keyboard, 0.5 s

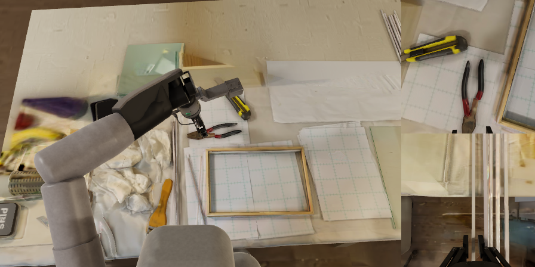R 766 1028 92, -2 92 40, 100 0 4, 14. L -12 954 492, 18 98 12, 34 5 -94, 48. Camera 1038, -1 90 44, 100 1 0

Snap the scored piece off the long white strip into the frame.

R> a1 w12 i1 x1
